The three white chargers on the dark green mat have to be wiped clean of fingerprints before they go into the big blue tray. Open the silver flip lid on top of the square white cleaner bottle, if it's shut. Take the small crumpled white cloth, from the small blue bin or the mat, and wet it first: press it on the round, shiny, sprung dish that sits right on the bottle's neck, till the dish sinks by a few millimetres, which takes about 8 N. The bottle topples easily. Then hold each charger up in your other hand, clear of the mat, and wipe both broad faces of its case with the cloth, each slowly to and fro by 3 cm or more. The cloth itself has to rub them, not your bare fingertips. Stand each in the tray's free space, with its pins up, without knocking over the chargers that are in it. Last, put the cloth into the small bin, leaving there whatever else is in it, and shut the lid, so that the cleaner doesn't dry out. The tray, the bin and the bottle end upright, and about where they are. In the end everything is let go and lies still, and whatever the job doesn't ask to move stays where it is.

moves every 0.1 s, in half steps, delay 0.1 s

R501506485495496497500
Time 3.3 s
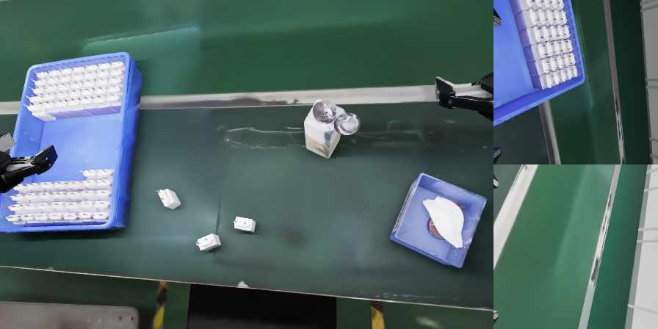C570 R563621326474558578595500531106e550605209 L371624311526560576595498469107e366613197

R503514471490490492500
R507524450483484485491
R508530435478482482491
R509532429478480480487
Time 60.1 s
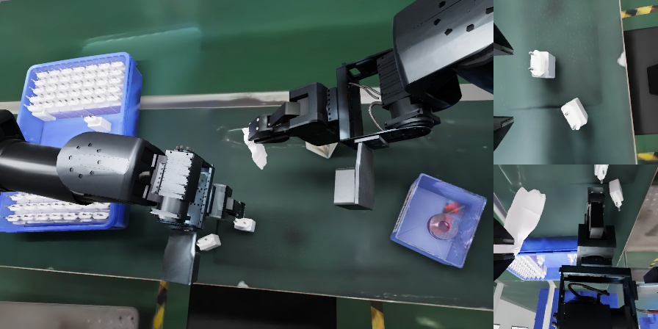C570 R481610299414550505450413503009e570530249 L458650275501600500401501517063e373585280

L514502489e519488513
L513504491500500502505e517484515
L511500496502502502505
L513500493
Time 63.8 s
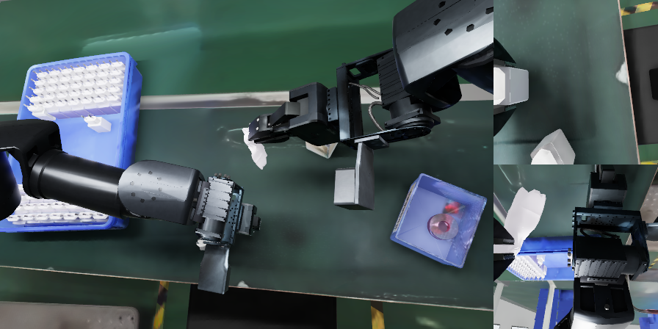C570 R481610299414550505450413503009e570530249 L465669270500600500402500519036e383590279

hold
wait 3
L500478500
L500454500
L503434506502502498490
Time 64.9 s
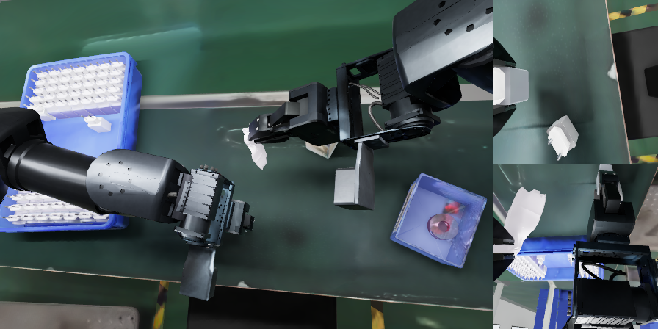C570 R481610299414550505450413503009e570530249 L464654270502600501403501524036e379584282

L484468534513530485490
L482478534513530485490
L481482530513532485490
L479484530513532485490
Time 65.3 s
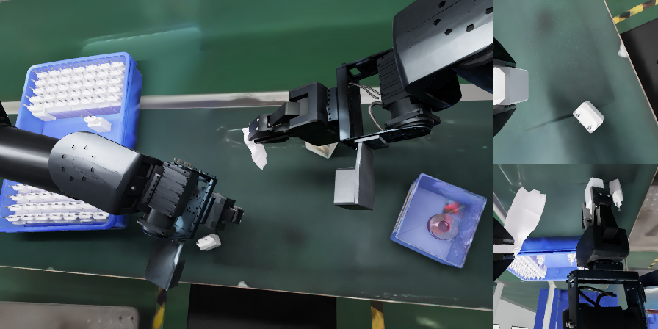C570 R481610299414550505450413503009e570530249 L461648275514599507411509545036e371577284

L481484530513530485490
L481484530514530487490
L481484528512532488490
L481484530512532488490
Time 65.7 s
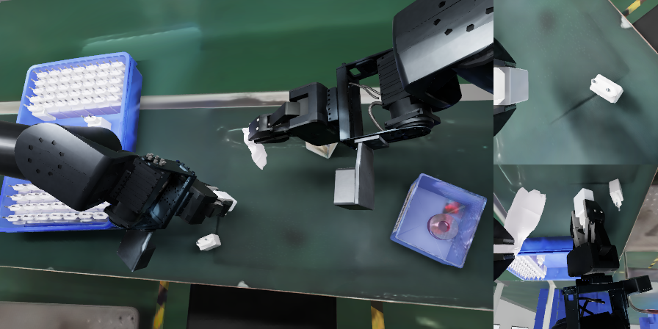C570 R481610299414550505450413503009e570530249 L458645280527596511426514566036e363570284

L480482532514530487490
L481482530513530485490e460480485
L481482528511530486490e460484483
L481482528511530486490
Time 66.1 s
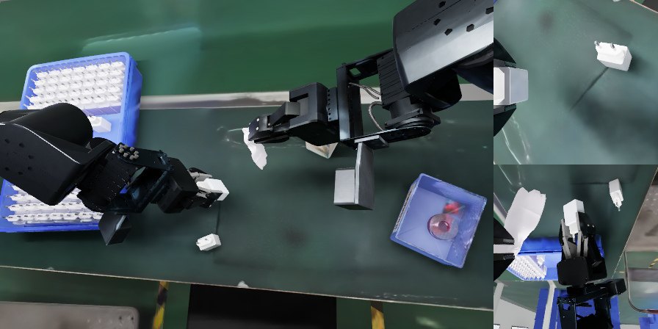C570 R481610299414550505450413503009e570530249 L454643286540591511445514582036e356565282

L481482528513530485490
L481482528513530485490
R482512500 L481482528511530486490
R463524499 L481482528512530488490
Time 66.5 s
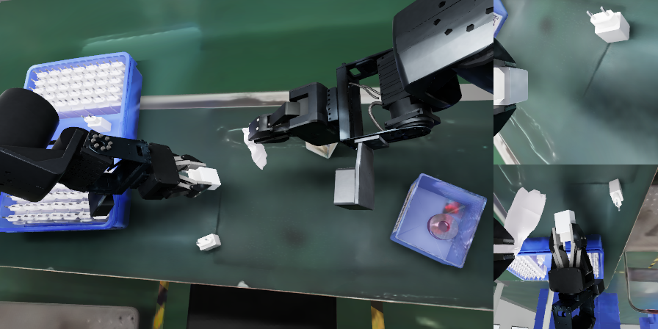C570 R480610299414550506450413503009e569531249 L450640291552585507468512594036e348562278

R445536490 L482486524510526488490
R439542489 L485486519510522490490
R440542487 L487490517509520492490
R447538488 L491490514506518491490
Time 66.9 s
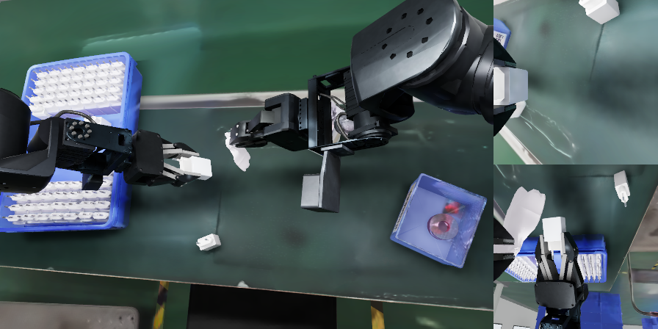C570 R472615300414550507450413503009e566532255 L447638295559580503485507599036e342559274

R453534489 L491492516505514493490
R459528490 L491494514505512495490
R468524492 L494492511505510495490
R474518493 L494496509503506495490
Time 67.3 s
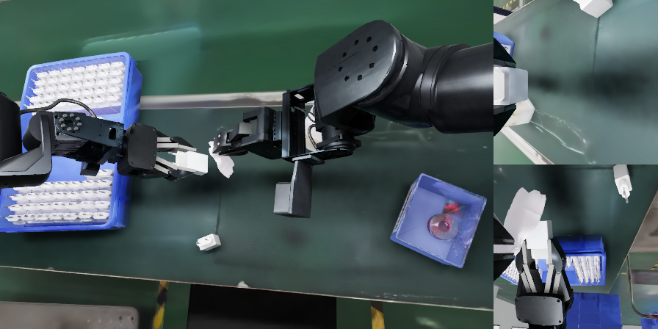C570 R463622299414550506450413503009e561535262 L446636297564577499498503600036e340558272

R483512495 L497496507
R485510497 L497498505502504500490
R485510497 L497496505502506500490
R485508497 L498496509502504498490
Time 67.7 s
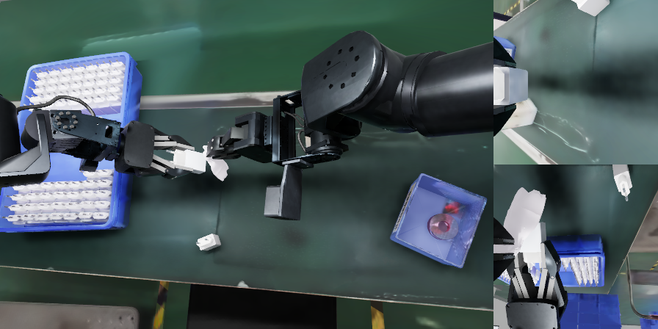C570 R459625298414550506450413503009e558537265 L445636298565576497502502600036e338558271

R487508496 L498496509502504498490
R487508498 L497498505
R487508498 L499496504502502498490
R487508498 L499496506504504497490
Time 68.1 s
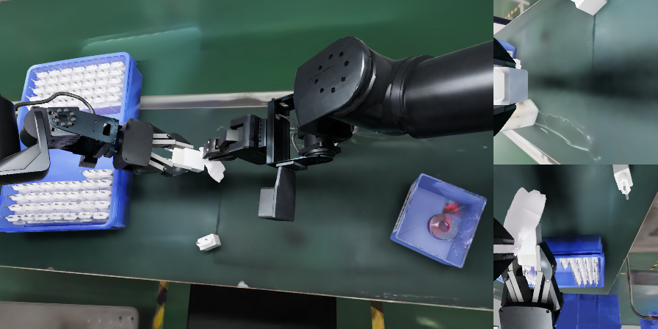C570 R457626298414550506450413503009e557538267 L444635298566575496505501600036e338558270

R491504498 L497498505
R495502497
hold
hold
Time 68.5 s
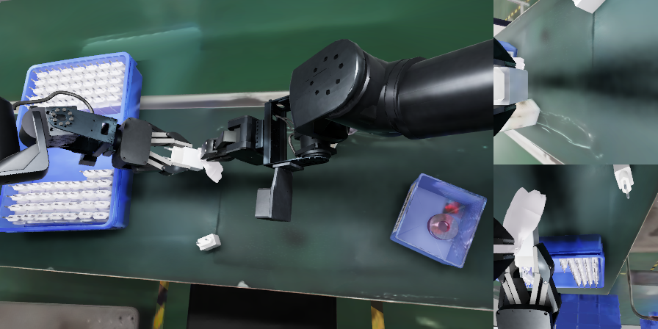C570 R456627298414550506450413503009e556539267 L444635299567574496506500600036e338557270

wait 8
R491512498
R481524496
R482526491
R490522492
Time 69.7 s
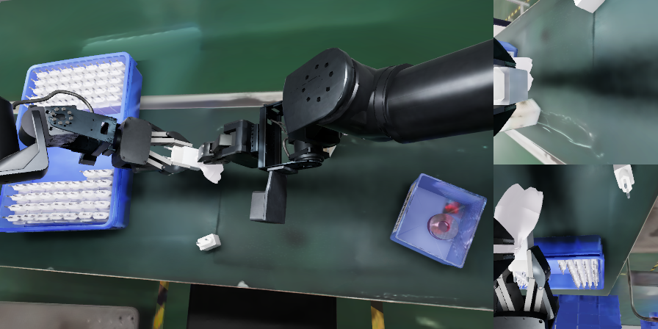C570 R453629297414550506450413503009e554541269 L444635299567574496506500600036e338557270

R491518496
R490514500
R492508502
R494506503
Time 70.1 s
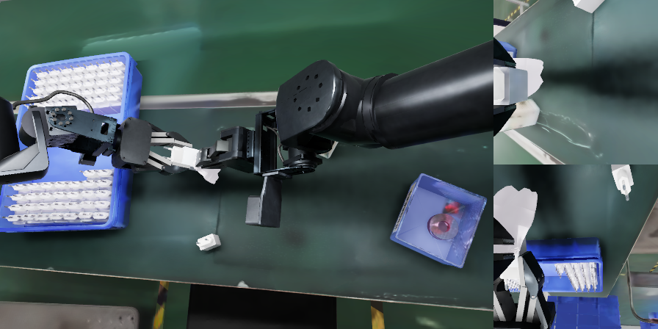C570 R451633296414550506450414504009e553543271 L444635299567574496506500600036e338557270

R498502511 L504498499
R500502518 L504496499
R501500526 L506496499
R500500531 L506496497
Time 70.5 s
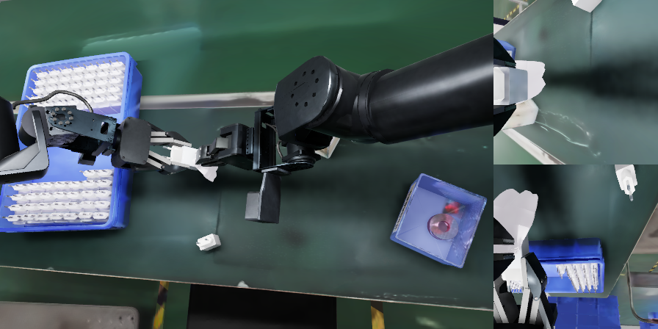C570 R451633299414550505450414504009e551543272 L443635299566575497505500600036e338557270

R500498531 L506496497
R500498533 L504498497
R502496530 L504498497
R501496528 L504498497
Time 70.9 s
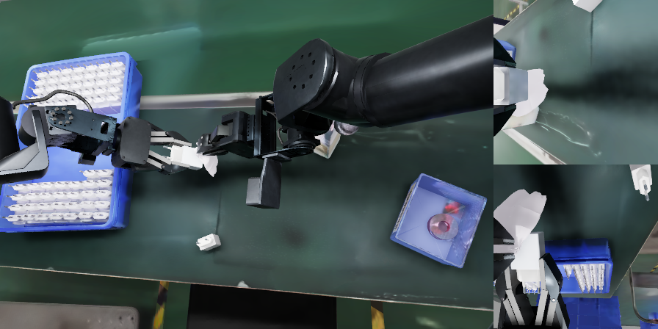C570 R451633304414550505450414504009e549543273 L444635299566575497506500600036e338557270

R502496520
R501494516
R498496502
R495498495 L496502503
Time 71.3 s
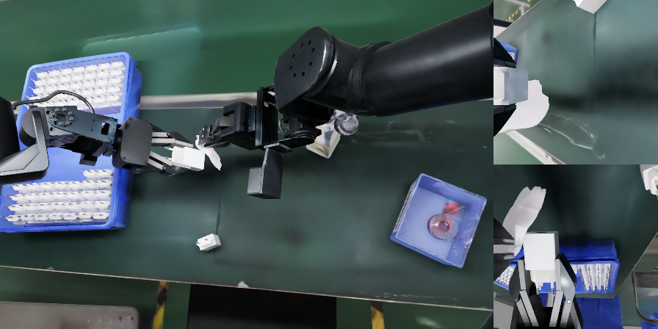C570 R452633307414550506450414504009e548543274 L445635299567574496506500600036e338557270

R495500485 L496502503
R495500474 L496502503
R497500464 L497502505
R497500454 L497502505
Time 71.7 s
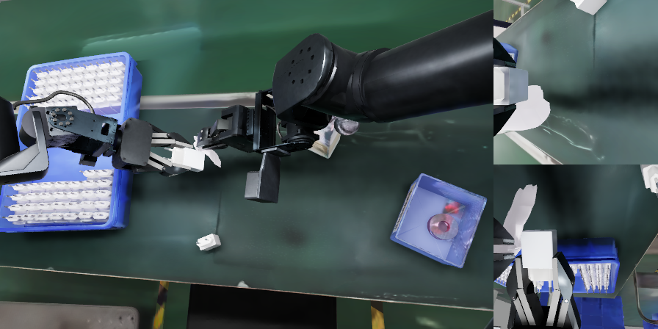C570 R451633306414550507450414503009e549543273 L444635298567574495507501600036e338557270

R496502448 L499500506
R493502444 L500498508
R493500444496494501492 L498496513
R495498444496494503492 L499496516
